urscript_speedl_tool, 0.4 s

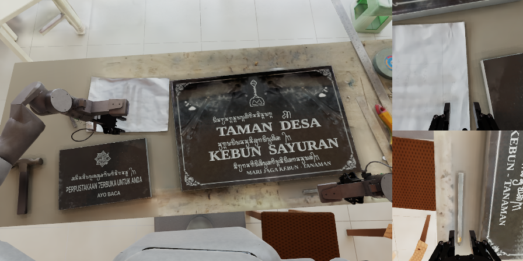R 439 781 23, 0 100 0, -9 0 100, 23. L -276 809 242, 41 91 0, -1 0 -100, 37. Camera 855, -2 96 26, 100 2 0

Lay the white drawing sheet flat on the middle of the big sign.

speedl(in_tool([0.000, 0.000, 0.000, 0.00, 0.00, 0.00]), a=5) # right
rq_move(170) # right
speedl(in_tool([-0.002, 0.000, 0.009, 0.00, -0.01, -0.01]), a=5) # left
rq_move(125) # left
